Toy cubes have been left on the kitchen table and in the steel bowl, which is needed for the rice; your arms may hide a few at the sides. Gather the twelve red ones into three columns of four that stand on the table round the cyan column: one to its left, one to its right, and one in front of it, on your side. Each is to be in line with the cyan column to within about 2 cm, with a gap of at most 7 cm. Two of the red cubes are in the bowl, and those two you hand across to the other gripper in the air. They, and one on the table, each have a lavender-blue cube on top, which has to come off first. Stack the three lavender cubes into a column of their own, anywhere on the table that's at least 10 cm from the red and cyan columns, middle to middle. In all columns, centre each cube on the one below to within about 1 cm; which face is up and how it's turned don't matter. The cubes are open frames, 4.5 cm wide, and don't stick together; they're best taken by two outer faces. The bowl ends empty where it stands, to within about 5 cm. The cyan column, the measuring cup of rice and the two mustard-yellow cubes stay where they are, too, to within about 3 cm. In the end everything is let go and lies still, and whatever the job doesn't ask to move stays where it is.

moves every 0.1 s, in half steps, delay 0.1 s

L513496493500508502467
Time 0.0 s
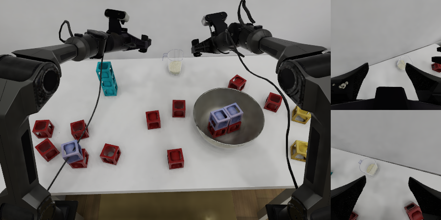C554 R531638421474570567595506531100 L471632425540553575591489459100

L527490486502518504467
L548486470503530508482
L563480459503542510500
L570478448501548512500
L575480441501552514500
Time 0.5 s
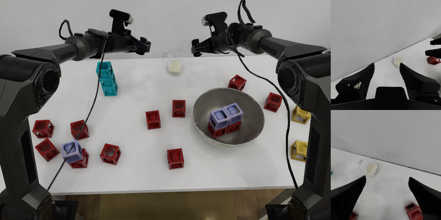C554 R531638421474570567595506531100 L476632421547556568584494447068

L573486436499550514500
L571490434499550514500
L565498432497548516500
L560504431498548518500
L554512429496548520500
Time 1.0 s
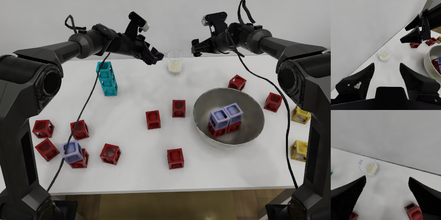C554 R531638421474570567595506531100 L489633408561563548562500421068

L552518427496546520500
L548524428494546521500
L544532430494544523500
L540538430492544523500
L536544431492544523500
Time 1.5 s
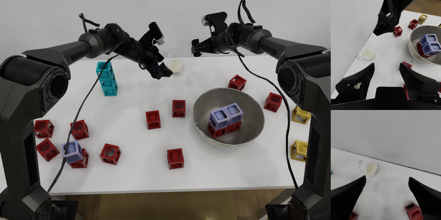C554 R531638421474570567595506531100 L498639394562574526535504406068

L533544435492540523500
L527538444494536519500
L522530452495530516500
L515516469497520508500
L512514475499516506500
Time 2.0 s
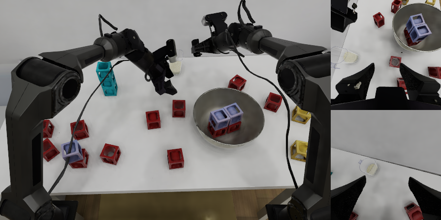C554 R531638421474570567595506531100 L502647384555583508512502401068

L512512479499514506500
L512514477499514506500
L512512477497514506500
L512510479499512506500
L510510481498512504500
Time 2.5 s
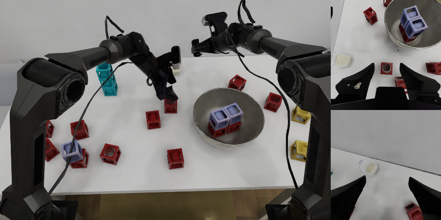C554 R531638421474570567595506531100 L504650379551586502503501400068

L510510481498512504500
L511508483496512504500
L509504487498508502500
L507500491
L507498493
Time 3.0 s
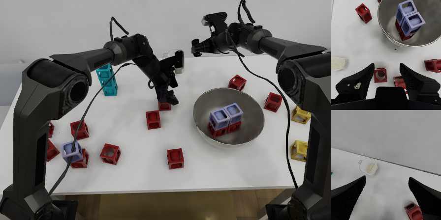C554 R531638421474570567595506531100 L505652377549587499497500400068

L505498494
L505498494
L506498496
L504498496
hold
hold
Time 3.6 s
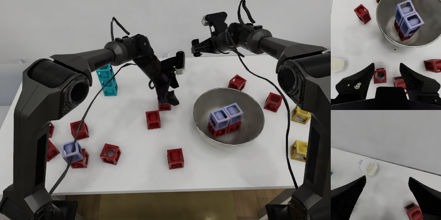C554 R531638421474570567595506531100 L505652376549587498496500400068

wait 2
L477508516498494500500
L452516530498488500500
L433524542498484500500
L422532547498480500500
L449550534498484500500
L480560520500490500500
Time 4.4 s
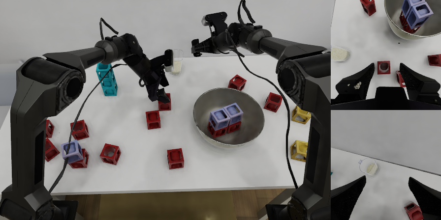C554 R531638421474570567595506531100 L496655381548587500502498400068

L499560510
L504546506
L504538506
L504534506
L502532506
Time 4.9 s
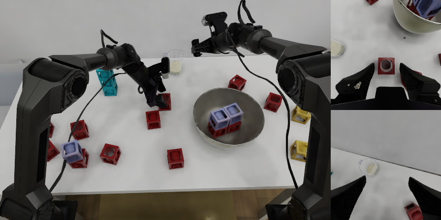C554 R531638421474570567595506531100 L495664382549587500505498400068

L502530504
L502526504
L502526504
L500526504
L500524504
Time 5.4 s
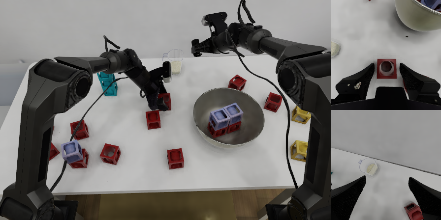C554 R531638421474570567595506531100 L496668383549587501505498400068

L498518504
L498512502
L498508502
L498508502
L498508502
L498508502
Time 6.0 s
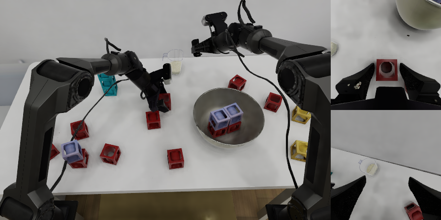C554 R531638421474570567595506531100 L496670383549587501505498400068

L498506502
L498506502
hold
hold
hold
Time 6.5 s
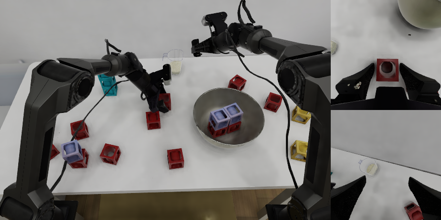C554 R531638421474570567595506531100 L496671383549587502506499400068

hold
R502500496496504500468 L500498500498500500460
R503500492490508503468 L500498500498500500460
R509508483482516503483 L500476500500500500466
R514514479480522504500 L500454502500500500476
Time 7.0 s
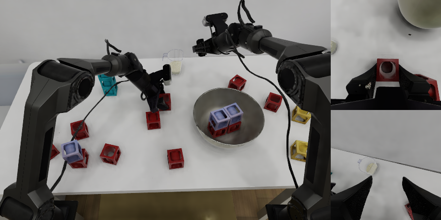C554 R532639420476572565596508527070 L496671383548587501506498400044

R518518478480526504500 L492428505500494500476
R520520478480526502500 L482408503502488500476
R515514483486518501500 L482424503502490500490
R519514482486520499500 L462442503500484500490
R520518480486524499500 L438460501498478500490
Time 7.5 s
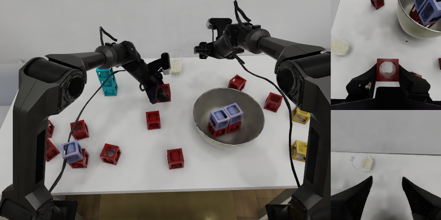C554 R536643415484580558599512510069 L495659384549587506512500401044

R528524476484530497500 L420464499496474500490
R530526475484532497500 L414464503500472500490
R534526475486534495500 L416466501500470500490
R536526475486534495500 L418468499502468500490
R536526475487534493500 L417470495502468500490
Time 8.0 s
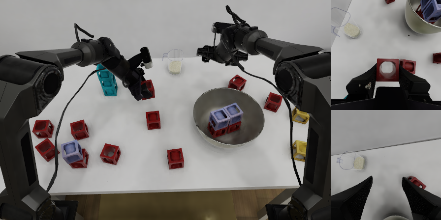C554 R541647411497585553599511488069 L480654383547588511528497404044

R538524475489534493500 L417470493502468500490
R540522475491536493500 L417474489504468498490
R540520477493536491500 L419478487504466498490
R540518479495536490500 L420484483504466498490
R542516478497536490500 L420488481502466498490
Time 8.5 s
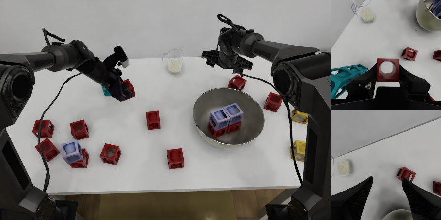C554 R548651407513587547593506464069 L463650380543588521548498413044

R542514478499536490500 L422496476502466498490
R542510478499536490500 L422504474502468500490
R541508481501534490500 L430514478504470500490
R537506483503528490500 L440516481504476500490
R531504487503524490500 L453516486504482500490
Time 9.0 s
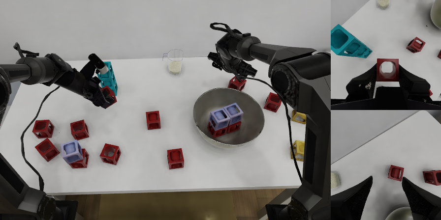C554 R555652404528586543582502443069 L447652374538588530566497425044

R521502490501516492500 L469506495504488502490
R517502491499512492500 L478506498504492502490
R517502493501510494500 L480508498502492502490
R517502493501510494500 L482510496502494502490
R515502493501510494500 L482510498502494502490
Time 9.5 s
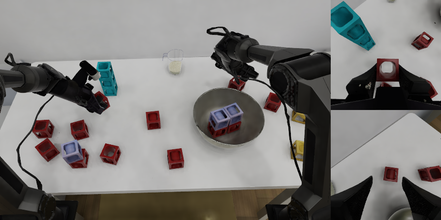C554 R558653403535584542576501435069 L442655371535588533572497431044

R513500493499510494500 L484510497
R513500493499510494500 L486510497500496502490
R513500493499508494500 L486512497
R514498495501508494500 L486514497500494502490
R512500497499506494500 L490510497
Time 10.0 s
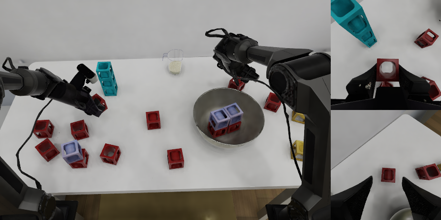C554 R560653402539583541572501430069 L440657370533588534574498432044

R510500495 L492506499
R508500495 L494502501
R506500498 L496500500
R504498498 L496500500
R504498498 L496500500
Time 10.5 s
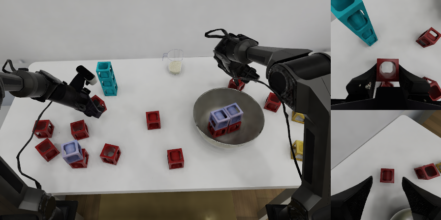C554 R561653402540582540571500429069 L439658370533588535575499433044

R504498500 L496500500
hold
hold
hold
hold
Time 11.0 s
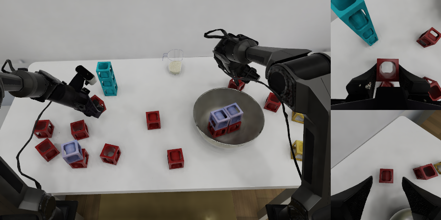C554 R561653401542582540570499429069 L439658370532588535575499434044

R502524504 L509526513
R504544506502502500500 L518548527
R503556508502504502500 L523556534
R501552508 L525544536
R503548508 L518528529
R507540507 L512518519
